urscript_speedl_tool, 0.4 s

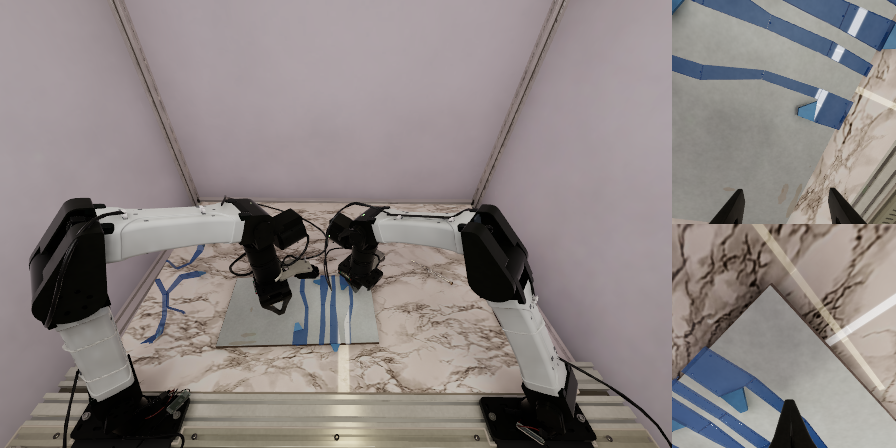R 67 612 453, -4 100 4, 76 6 -65, 0. L -130 551 370, 11 99 -8, 39 -12 -91, 56. Camera 647, 1 64 77, 100 -2 0

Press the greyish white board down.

speedl(in_tool([-0.001, 0.000, 0.000, 0.00, -0.01, 0.00]), a=5) # right
rq_move(255) # right
speedl(in_tool([0.017, 0.021, 0.056, -0.07, 0.03, 0.07]), a=5) # left
rq_move(102) # left
